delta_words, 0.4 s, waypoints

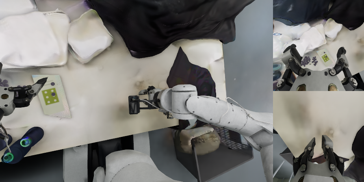R 262 658 -33, -19 98 2, -7 -3 100, 21. L -150 455 49, 22 59 78, 96 3 -29, 120. Camera 717, 33 94 -1, 94 -33 0

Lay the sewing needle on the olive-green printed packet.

R right 164 down 2 near 3 ccw 8 tipright 9 close 1
